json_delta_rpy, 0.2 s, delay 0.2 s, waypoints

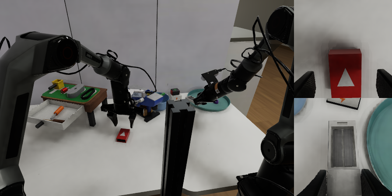R 408 -293 87, 65 22 -73, 35 -94 3, 32. L 340 60 58, 7 -2 -100, -35 -94 0, 59. Camera -224 70 498, 85 -16 -50, -18 -98 0

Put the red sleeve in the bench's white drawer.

{"right": {"position": {"x": -0.4, "y": 0.7, "z": 0.1}, "rotation": {"roll": 0.1, "pitch": 0.0, "yaw": -0.2}, "grip": 0.00}, "left": {"position": {"x": 0.7, "y": 0.5, "z": -26.0}, "rotation": {"roll": 0.1, "pitch": 0.2, "yaw": 0.0}, "grip": 0.60}}
